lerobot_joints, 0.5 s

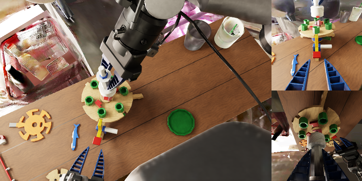R joints -87 -61 59 -95 -116 72 47, 378 -17 320, -7 51 -85, -99 -12 1, 24. L joints 39 51 -25 -147 -7 9 69, 248 91 206, 74 -60 -29, -63 -78 0, 33. Camera 131 19 878, 32 -16 -93, -45 -89 0
{"right_j1.pos": -86.6, "right_j2.pos": -60.5, "right_j3.pos": 59.2, "right_j4.pos": -95.2, "right_j5.pos": -115.9, "right_j6.pos": 72.1, "right_j7.pos": 46.6, "right_grip.pos": 23, "left_j1.pos": 38.6, "left_j2.pos": 51.4, "left_j3.pos": -24.7, "left_j4.pos": -146.8, "left_j5.pos": -7.0, "left_j6.pos": 8.6, "left_j7.pos": 68.8, "left_grip.pos": 33}

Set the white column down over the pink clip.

{"right_j1.pos": -85.1, "right_j2.pos": -58.2, "right_j3.pos": 57.5, "right_j4.pos": -95.6, "right_j5.pos": -113.5, "right_j6.pos": 72.5, "right_j7.pos": 48.0, "right_grip.pos": 0, "left_j1.pos": 38.6, "left_j2.pos": 51.4, "left_j3.pos": -24.7, "left_j4.pos": -146.8, "left_j5.pos": -7.0, "left_j6.pos": 8.6, "left_j7.pos": 68.8, "left_grip.pos": 33}
